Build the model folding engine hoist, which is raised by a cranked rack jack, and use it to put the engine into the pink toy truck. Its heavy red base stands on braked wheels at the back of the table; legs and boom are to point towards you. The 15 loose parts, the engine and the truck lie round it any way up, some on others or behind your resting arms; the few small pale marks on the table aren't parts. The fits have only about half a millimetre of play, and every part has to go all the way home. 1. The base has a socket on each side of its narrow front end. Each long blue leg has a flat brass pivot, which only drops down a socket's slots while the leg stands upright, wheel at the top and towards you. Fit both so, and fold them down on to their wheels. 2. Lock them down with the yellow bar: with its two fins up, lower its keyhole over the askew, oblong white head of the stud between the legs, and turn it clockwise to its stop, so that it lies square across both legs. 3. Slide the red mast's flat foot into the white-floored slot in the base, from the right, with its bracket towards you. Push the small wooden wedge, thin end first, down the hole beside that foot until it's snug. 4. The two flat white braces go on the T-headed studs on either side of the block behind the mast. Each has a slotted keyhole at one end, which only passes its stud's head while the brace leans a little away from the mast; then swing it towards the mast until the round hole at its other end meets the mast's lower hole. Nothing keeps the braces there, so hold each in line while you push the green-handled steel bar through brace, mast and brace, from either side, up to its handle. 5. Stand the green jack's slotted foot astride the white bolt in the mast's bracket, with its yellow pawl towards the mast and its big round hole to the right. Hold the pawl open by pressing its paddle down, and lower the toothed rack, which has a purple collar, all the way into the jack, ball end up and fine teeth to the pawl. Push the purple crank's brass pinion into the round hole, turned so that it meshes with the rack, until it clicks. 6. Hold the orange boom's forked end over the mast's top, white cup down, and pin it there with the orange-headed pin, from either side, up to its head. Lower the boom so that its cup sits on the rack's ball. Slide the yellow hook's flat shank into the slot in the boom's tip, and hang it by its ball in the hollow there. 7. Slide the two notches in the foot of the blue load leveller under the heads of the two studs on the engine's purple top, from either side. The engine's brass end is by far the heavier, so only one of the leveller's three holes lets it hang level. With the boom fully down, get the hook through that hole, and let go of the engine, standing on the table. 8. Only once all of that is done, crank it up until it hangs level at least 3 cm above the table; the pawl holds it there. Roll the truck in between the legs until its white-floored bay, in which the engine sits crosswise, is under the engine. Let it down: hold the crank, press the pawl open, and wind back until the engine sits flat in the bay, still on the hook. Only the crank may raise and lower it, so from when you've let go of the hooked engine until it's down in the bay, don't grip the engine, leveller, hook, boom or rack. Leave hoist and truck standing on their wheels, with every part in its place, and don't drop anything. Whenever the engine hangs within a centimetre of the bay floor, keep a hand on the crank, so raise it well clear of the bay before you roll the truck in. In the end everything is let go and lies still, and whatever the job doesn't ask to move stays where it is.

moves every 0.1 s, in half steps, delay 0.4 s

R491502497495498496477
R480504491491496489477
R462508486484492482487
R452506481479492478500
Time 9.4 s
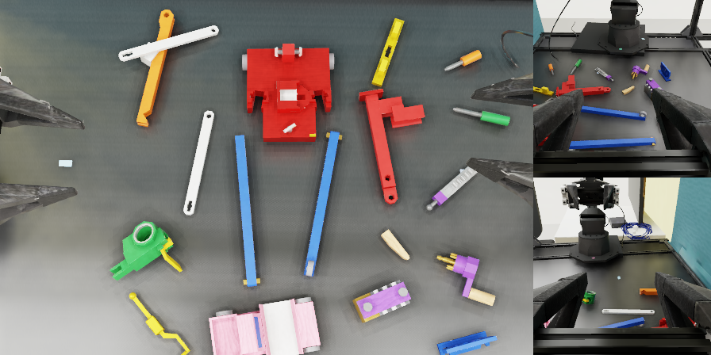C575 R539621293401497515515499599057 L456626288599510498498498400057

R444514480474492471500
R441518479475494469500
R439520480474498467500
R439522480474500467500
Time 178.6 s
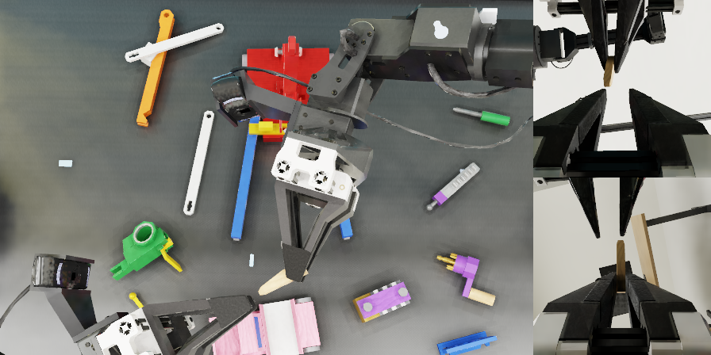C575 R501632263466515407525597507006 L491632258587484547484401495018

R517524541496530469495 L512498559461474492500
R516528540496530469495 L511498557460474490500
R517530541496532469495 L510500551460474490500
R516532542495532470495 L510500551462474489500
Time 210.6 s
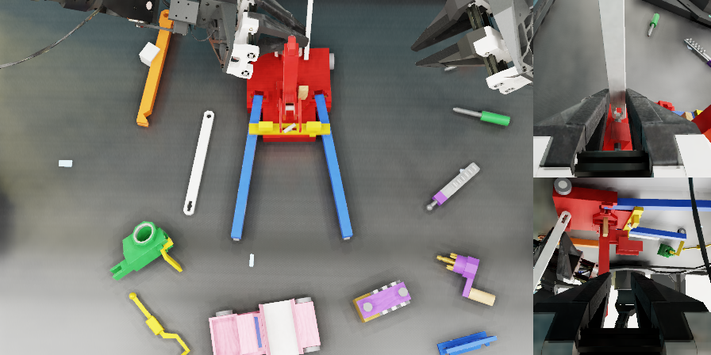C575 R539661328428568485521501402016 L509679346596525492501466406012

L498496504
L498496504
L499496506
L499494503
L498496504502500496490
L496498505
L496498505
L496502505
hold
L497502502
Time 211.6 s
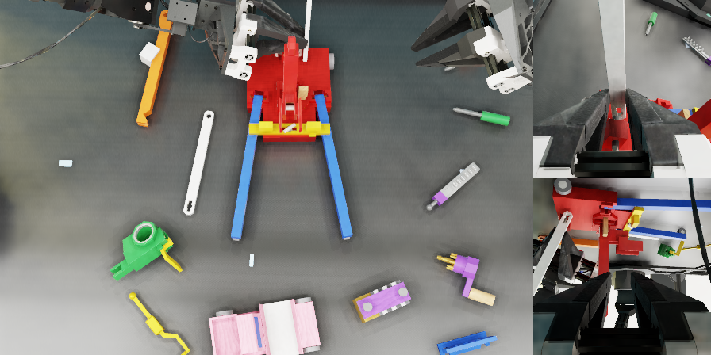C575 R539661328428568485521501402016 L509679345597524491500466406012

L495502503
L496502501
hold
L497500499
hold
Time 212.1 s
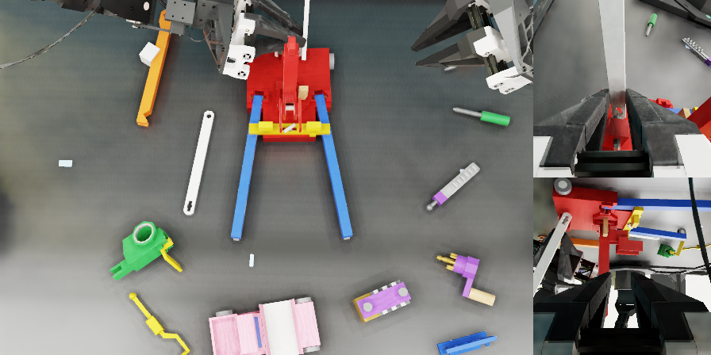C575 R539661328428568485521501402016 L508679346597524491499467406012

L497500499
L497500499
L497500499
hold
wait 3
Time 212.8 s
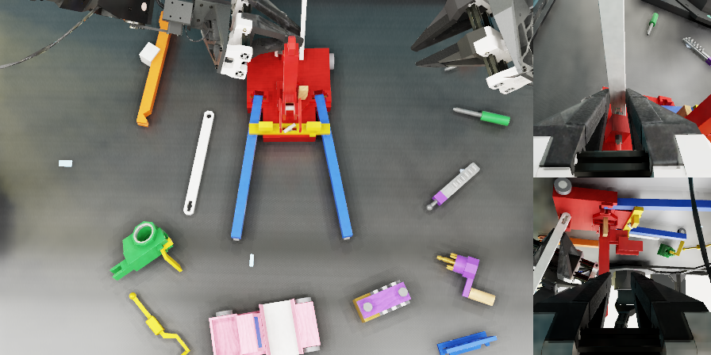C575 R539661328428568485521501402016 L508680346597524491500466406012

L496498498
L493496500502498499490
L493498500
L494498499
L496500498
L496498498
L496498501
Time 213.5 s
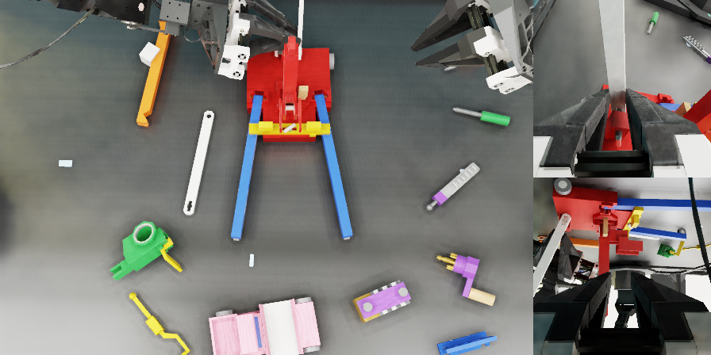C575 R539661328428568485521501402016 L507680346597524492500467406012

L494500499
L494496499
L496498501
hold
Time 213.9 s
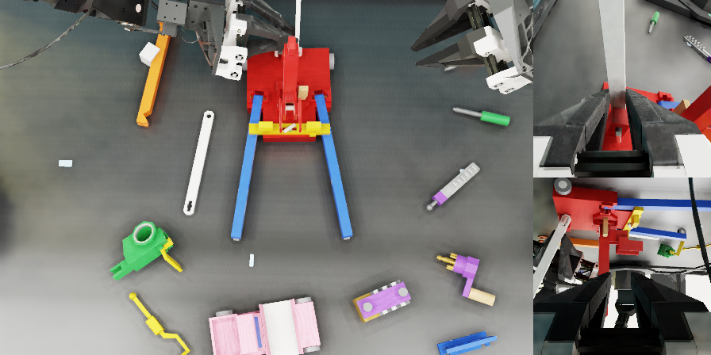C575 R539661328428568485521501402016 L506680346597524493501467406012

hold
hold
hold
L498496501
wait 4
L501500497504500499490
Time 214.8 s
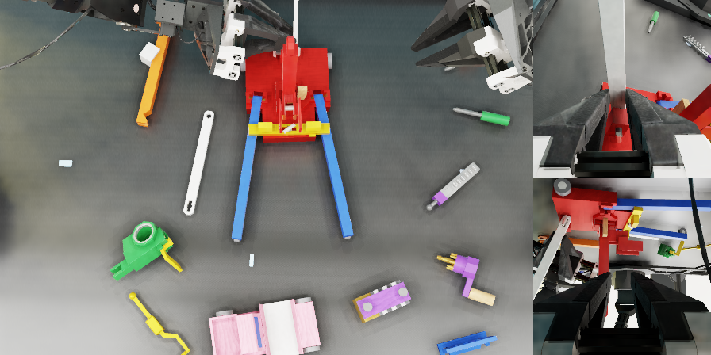C575 R539661328428568485521501402016 L505679346597524493501467406012

L498500497509496499490
L502498492522496497490
L502500492533498500490
L505498490540498503490
L505498490544498505490
L505498490544498505490
L506502487542498506490
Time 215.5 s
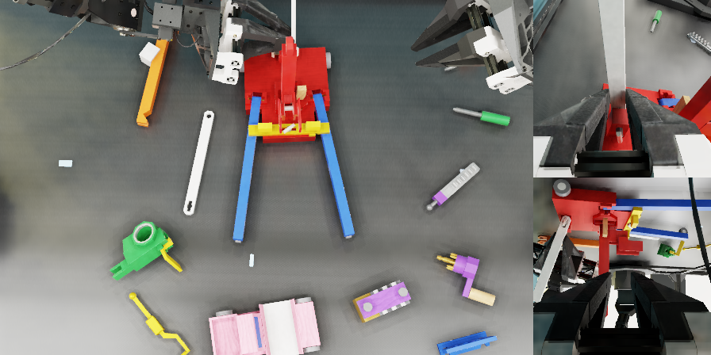C575 R539661328428568485521501402016 L505679345597523496501476403012

L507500488541498504490
L507500488540498503490
L506500491530498502490
L505502492521498503490
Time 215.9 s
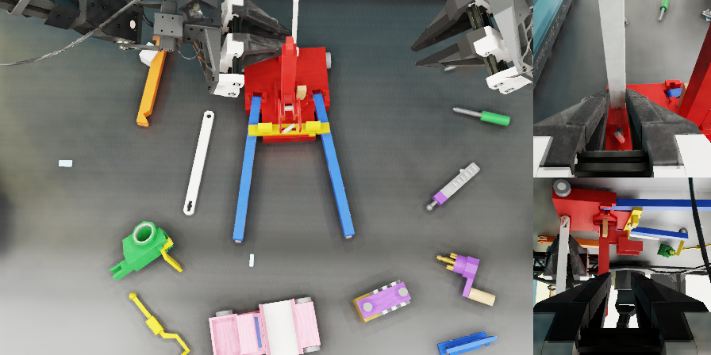C575 R539661328428568485521501402016 L505679343597526502501504400012

L506500494510498501490
L505502497
L506498498
L505500497
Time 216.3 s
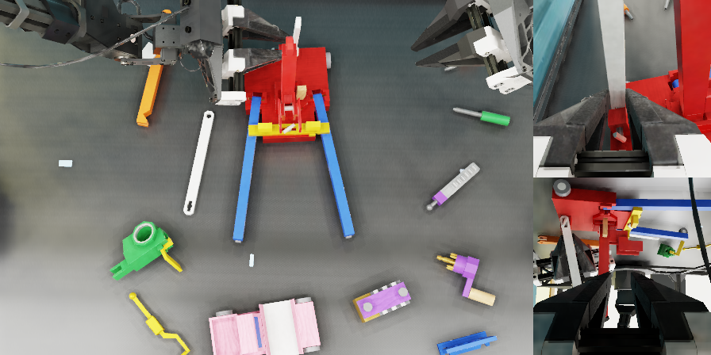C575 R539661328428568485521501402016 L505679342596526508501526403012

L505500497
L508498497
L504500499
L505500497
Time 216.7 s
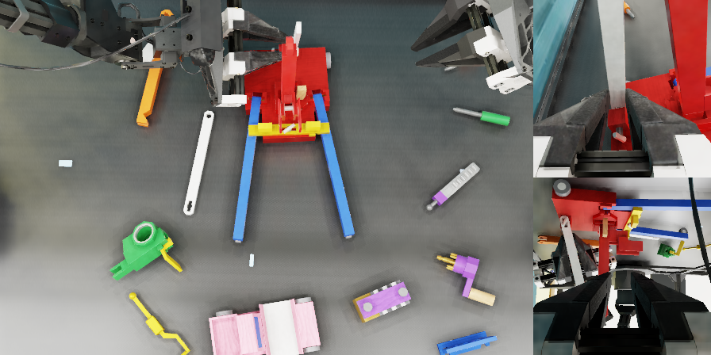C575 R539661328428568485521501402016 L505679342596527510502529404012

L505500497
L503498498
L503498498
L503500498
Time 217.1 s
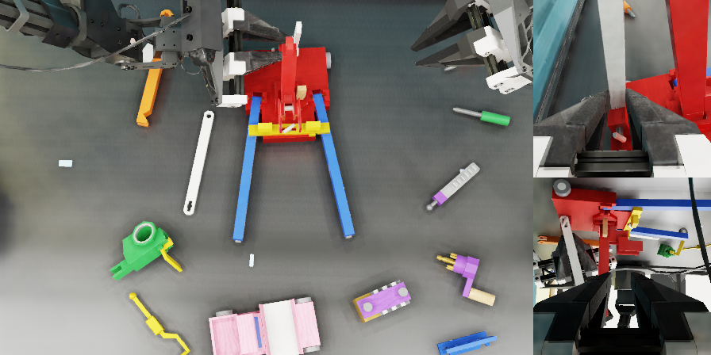C575 R539661328428568485521501402016 L505679342596527510502529404012

L503498498
L503500498
L503498498
L503498498
L502502496
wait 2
L503498498
hold
L503500498506500501490
L503502498512498504490
L502502496517498503490
L499504496517498503490
L497502495517498501490
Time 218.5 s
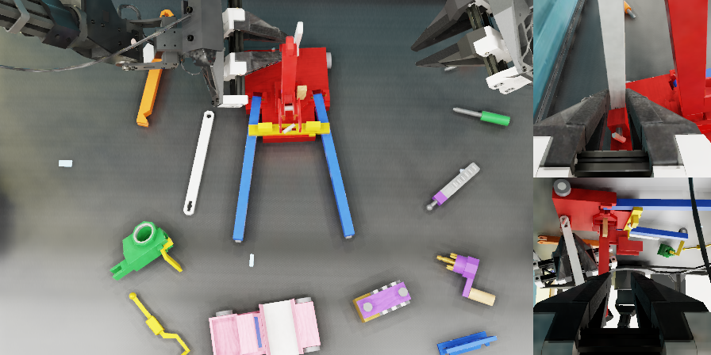C575 R539661328428568485521501402016 L505679342596526510502529404012

L495504496517498501490
L491504497514498500490
L491502497512498500490
L489502498509500496490
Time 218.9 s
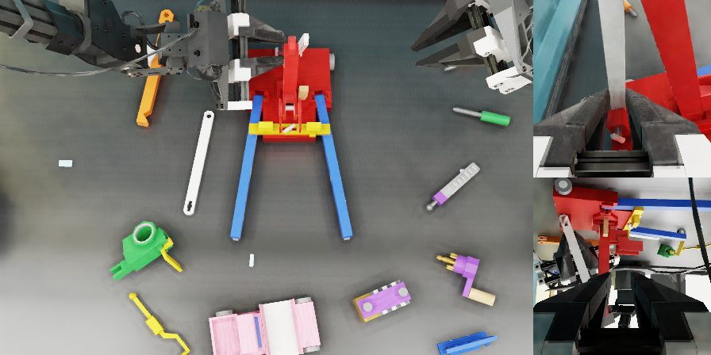C575 R539661328428568485521501402016 L506680341595527513502539408012

L488500500507504493490
L488500500504502495490
L487500502
L487500502
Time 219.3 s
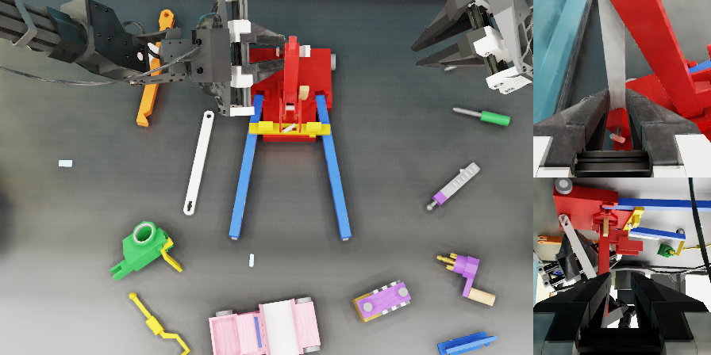C575 R539661328428568485521501402016 L507680341595525516502548412012

L488500500
L488500500
L488500500
L489500502
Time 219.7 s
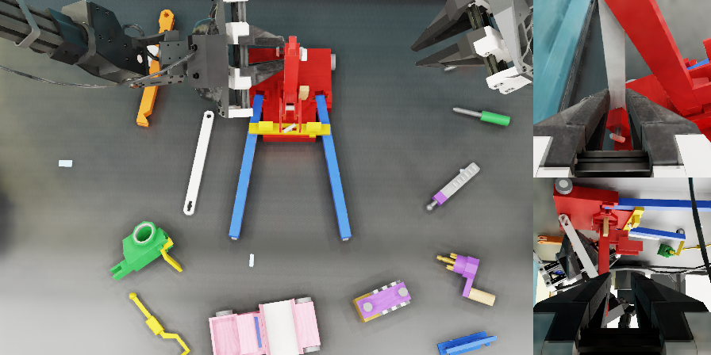C575 R539661328428568485521501402016 L506680340596523516503550413012

L491500501
L492502503
L494500502
L495500503
L497500502
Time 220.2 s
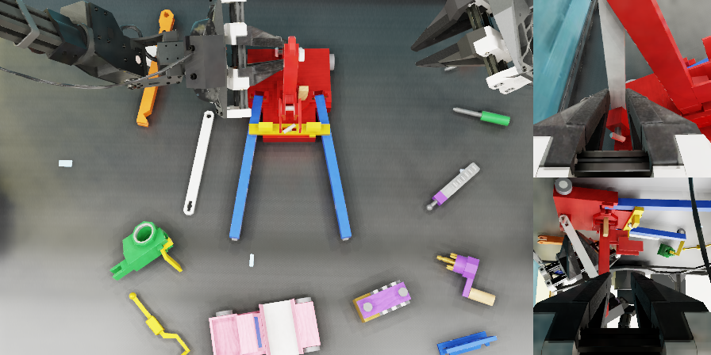C575 R539661328428568485521501402016 L506680340596522516503550413012

L497498502
hold
hold
hold
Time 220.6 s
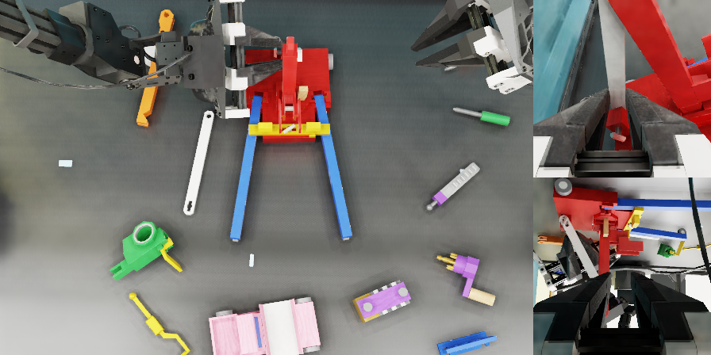C575 R539661328428568485521501402016 L505680340596522516503550413012

hold
R507510496498502494518
R513516491495504489518
R528528484492508481510
R538536478491510475500
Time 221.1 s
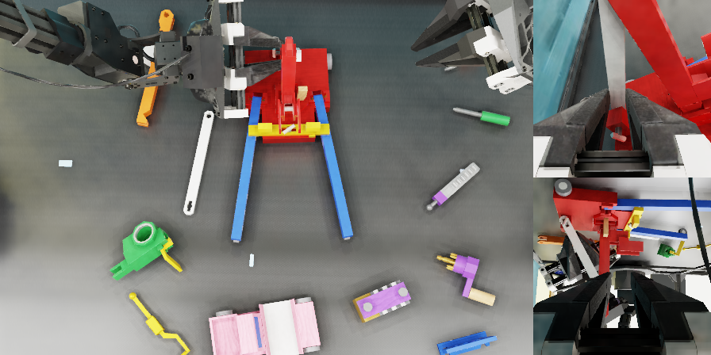C575 R539661328428568485521501402016 L505680340596522516503550413012

R548546475491512468500
R554550472491514465500
R559552473494514461500
R561550477496516462500
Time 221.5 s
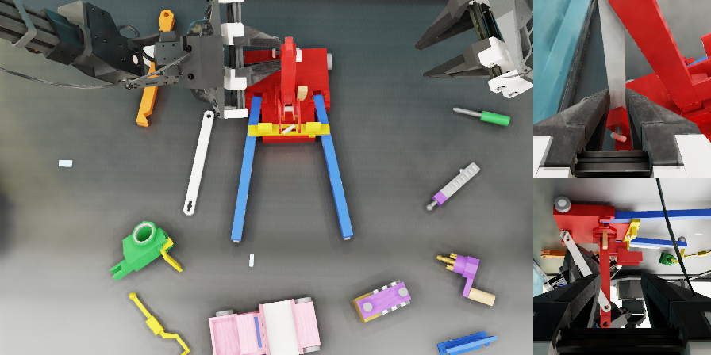C575 R542663328432572486516496401033 L505680340596522516503550413012

R563548480498518463500
R567546482500518464500
R567544485503518465500
R561536487505516468500
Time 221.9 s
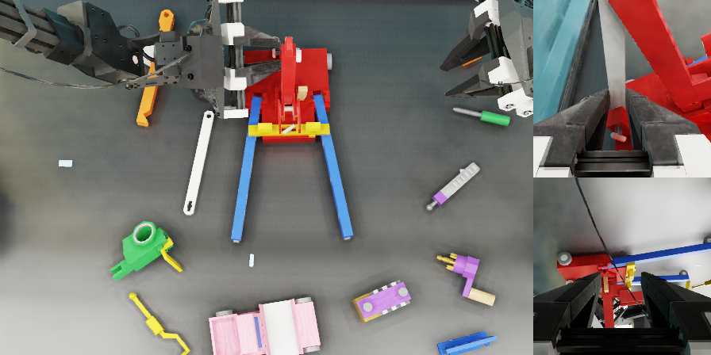C575 R551671325447584489503489401033 L505680340596522516503550413012

R547528491504512476500
R539524491504510481500
R534520494505508482500
R532518494505508485500
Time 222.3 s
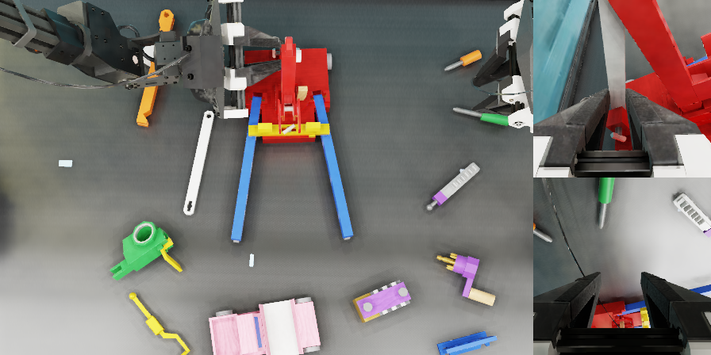C575 R562678323464593495487490401033 L505680340596522516503550413012

R527518494503506486500
R520514494502504489500
R518512495502502492500
R518512495502502492500
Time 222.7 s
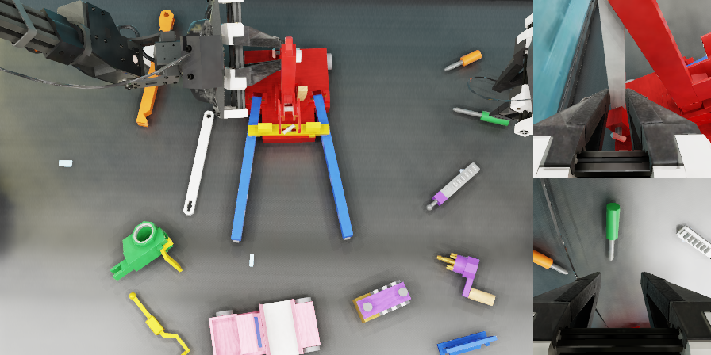C575 R569681323474597500478494403033 L505680340596522516503550413012

R519512497503504491500
R521514496503506491500
R514512496502502492500
R508508495
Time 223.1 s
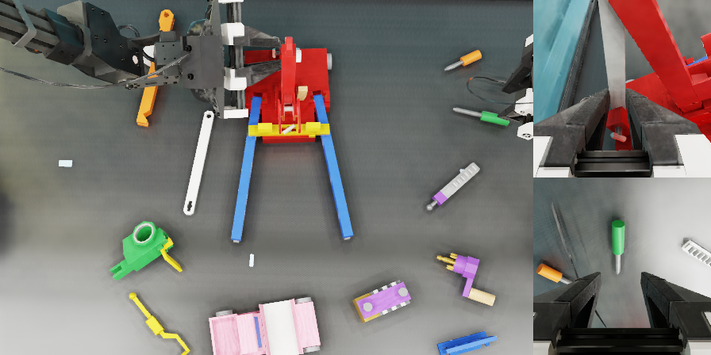C575 R572682323479598503474498404033 L505680340596522516503550413012

R506508494
R505508492
R503508493
R505508492
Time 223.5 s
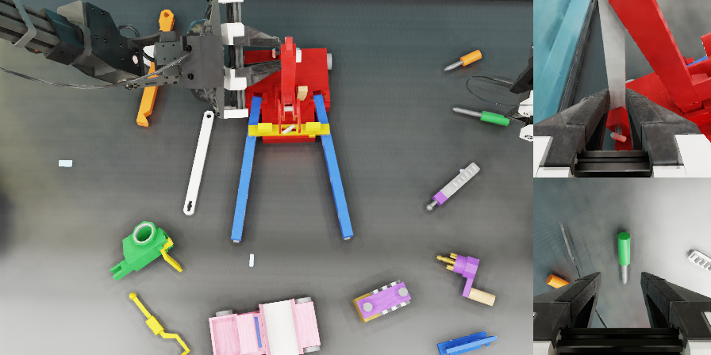C575 R574683323482598506470501405033 L505680340596522516503550413012

R503506493
R502504496
hold
hold
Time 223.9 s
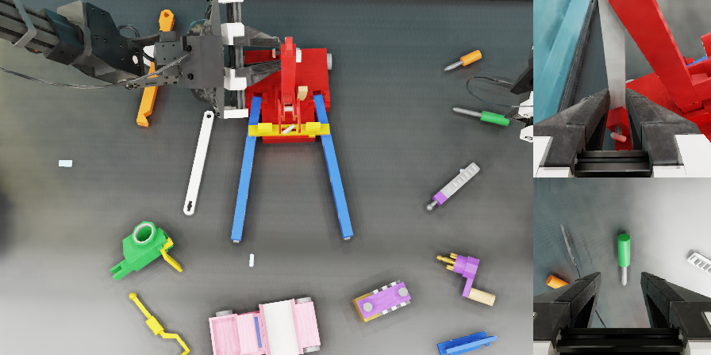C575 R575683323483598506470501404033 L505680340596522516503550413012

hold
hold
R498518501
R500532500
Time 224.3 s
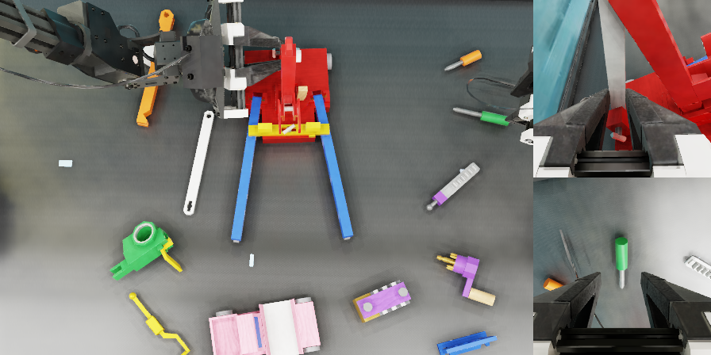C575 R575684322484599506471501404033 L505680340596522516503550413012

R498530501
R496526501
R494524502
R496522501
R497520499
R497512499
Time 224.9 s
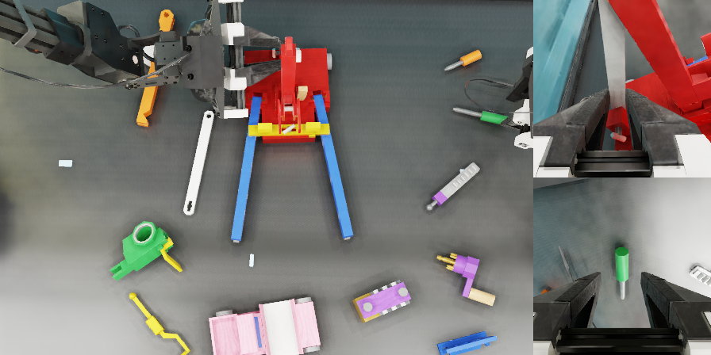C575 R575688322484599505470501404033 L505680340596522516503550413012

R497510499
R499514498
R497514499
R497512499
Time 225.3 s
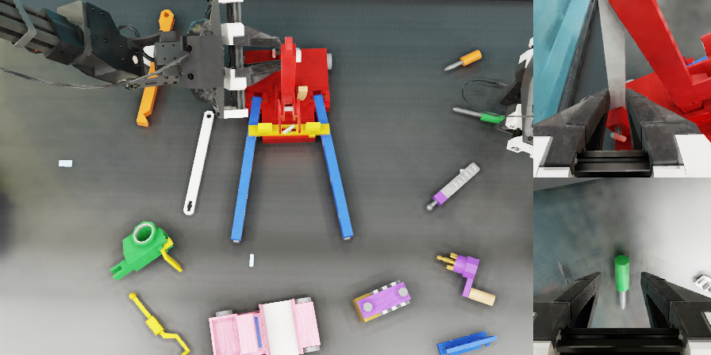C575 R574692322484599505470501404033 L505680340596522516503550413012

R499510498
R499506498
hold
hold
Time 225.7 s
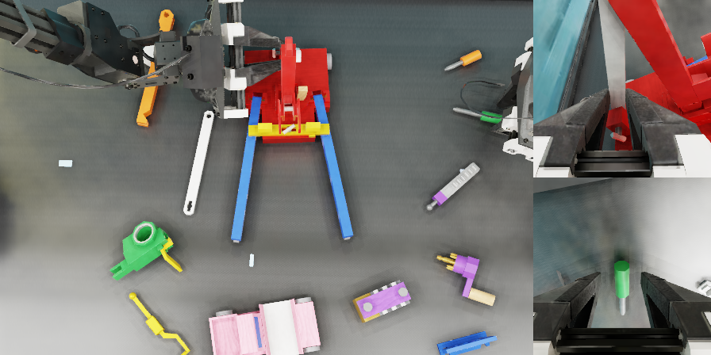C575 R574694323484599505471500404033 L505680340596522516503550413012

hold
hold
hold
hold
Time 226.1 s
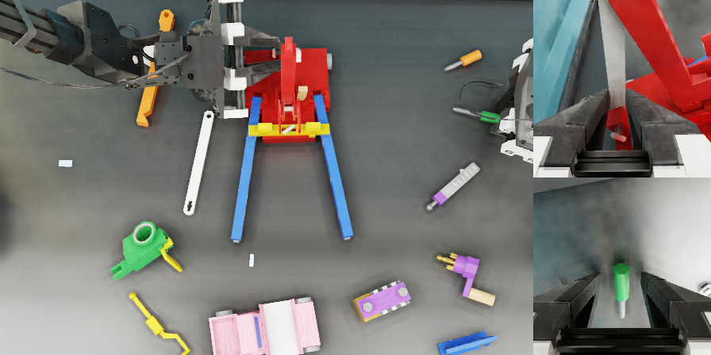C575 R574695323484599505471500404033 L505680340596522516503550413012

hold
R498498501500500500467
R500500500500500500467
R500500500500500500480
R500500500500500500490
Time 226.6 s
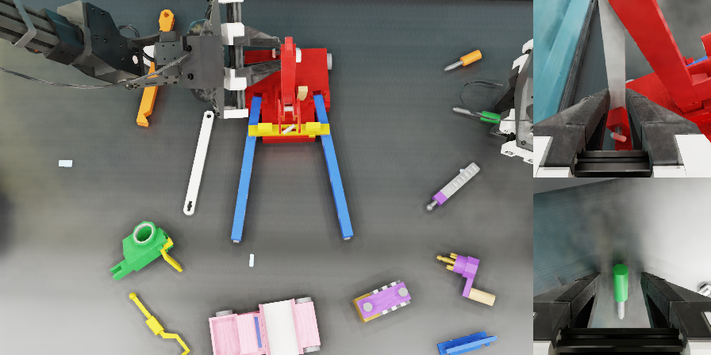C575 R574695322484599505471500404033 L505680340596522516503550413012

R499500503500500500490
R500500500500500500490
hold
hold
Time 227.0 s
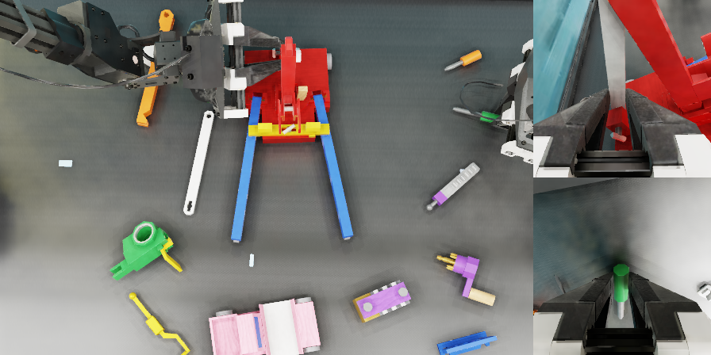C575 R574695322484599505471500404010 L505680340596522516503550413012

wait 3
R501480502
R498458504
R477434515501496502490
R454420528503494505490
R421416537503488505490
R401418543504484507490
R401432536504484507490
R410442527502486506490
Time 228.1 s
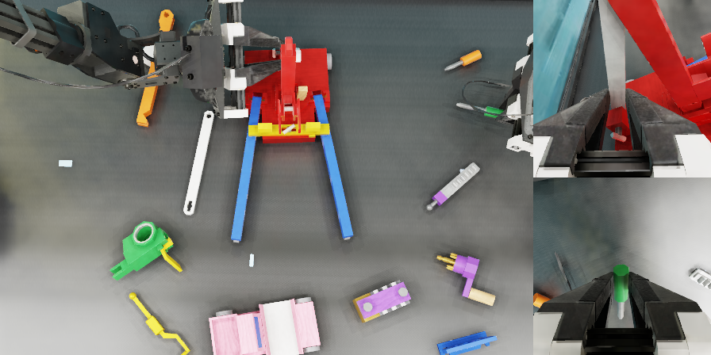C575 R572689323484599504473499404010 L505680340596522516503550413012

R419450522502488506490
R443462518503492505490
R439462513503492505490
R431458512503490505490
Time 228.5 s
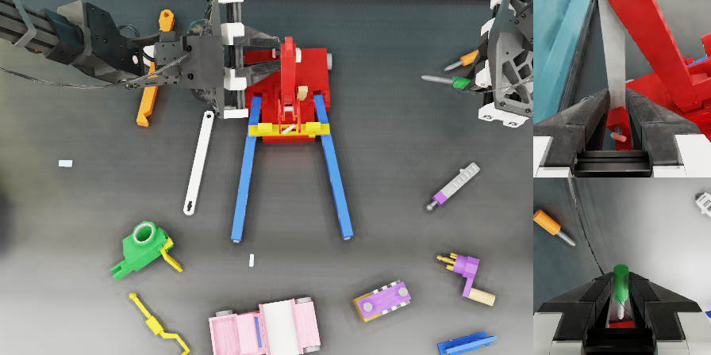C575 R558677328481598503482500402010 L505680340596522516503550413012

R417450509502488506490
R438462507502492506490
R441464505502492506490
R440462503503492505490
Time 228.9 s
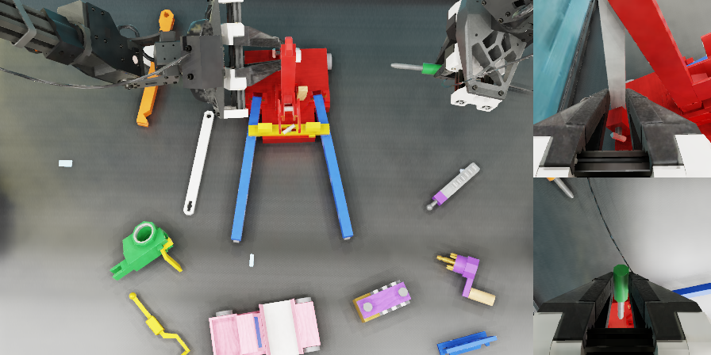C575 R547671329480598502488499401010 L505680340596522516503550413012

R439462502503492505490
R447466499502492506490
R461472502503494505490
R466474503503496505490
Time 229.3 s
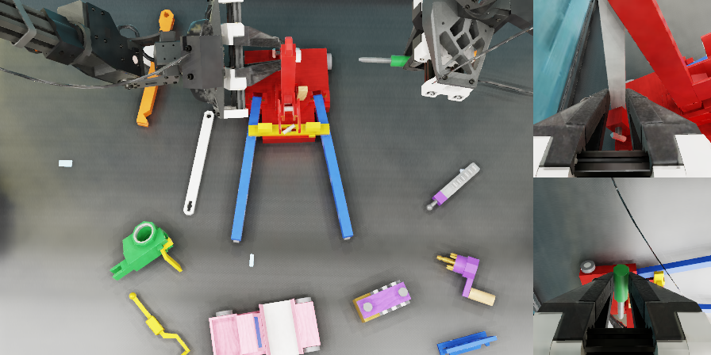C575 R537666330478598500495499400010 L505680340596522516503550413012

R469476501
R472476501
R473476503502498506490
R475476502502498506490
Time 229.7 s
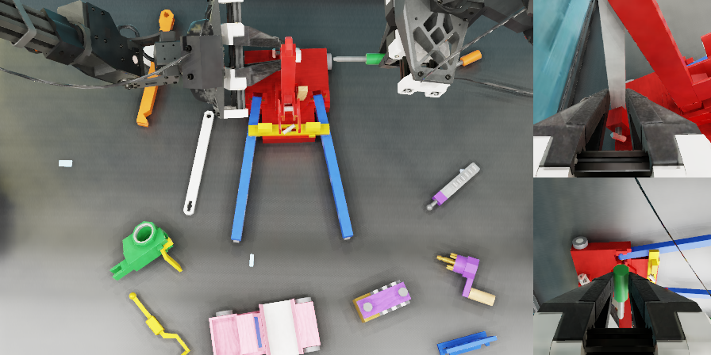C575 R530663329478597499500499400010 L505680340596522516502550413012

R475476502
R476478499503496505490
R479480501
R485482503
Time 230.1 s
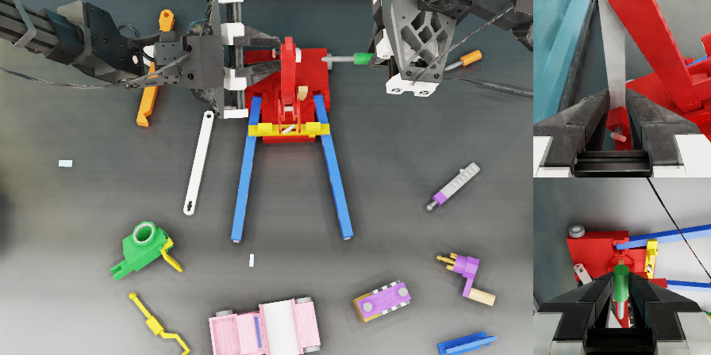C575 R527662328477597499501499400010 L505680340596522516502550413012

R489482502
R491482504
R491482504
R492482505
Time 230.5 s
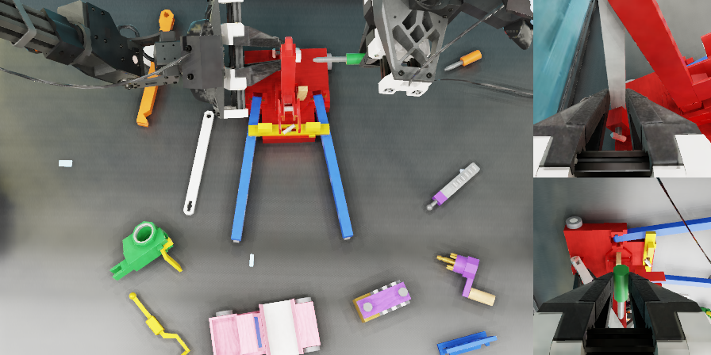C575 R524661328477597498503499400010 L505680340596522516502550413012

R495488503
R494488502
R497492499
R498494501
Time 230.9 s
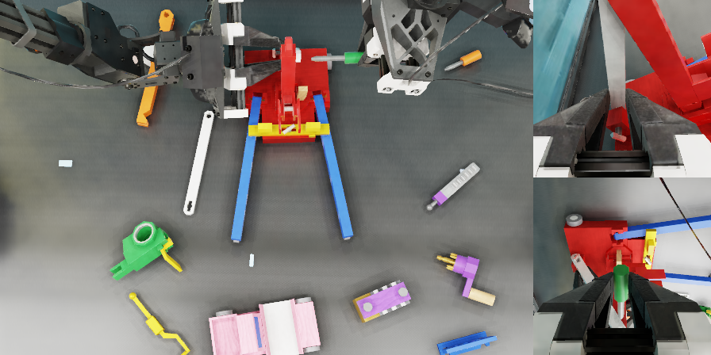C575 R524660328476597498503499400010 L505680340596522516502550413012

R501496502
hold
hold
hold
